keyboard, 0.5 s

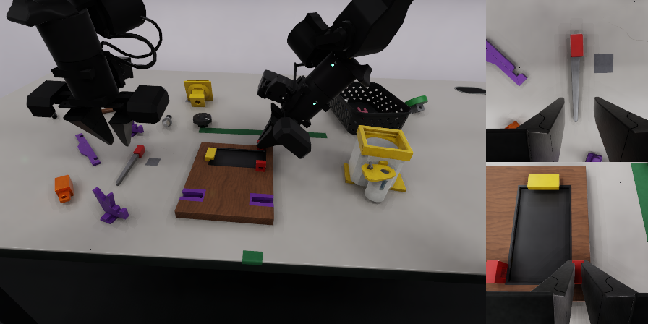R 44 269 424, -61 79 6, 8 -1 100, 9. L -203 233 369, 2 99 17, 100 0 -9, 27. Camera 301, 1 60 80, 100 -2 0

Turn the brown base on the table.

R> d9 s13 e10 x9 L> x1
